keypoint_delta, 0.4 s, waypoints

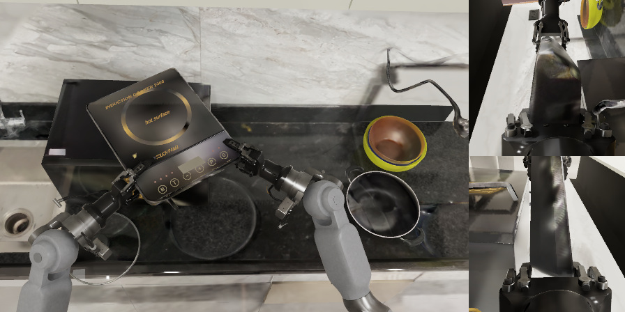R 15 944 622, -87 -5 50, 1 -100 -8, 54. L -153 945 554, 67 -5 74, -2 100 8, 63. Camera 1250, 4 85 53, 100 -5 0

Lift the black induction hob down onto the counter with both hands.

R597500374527484536525513537 L586499442531476464529522468
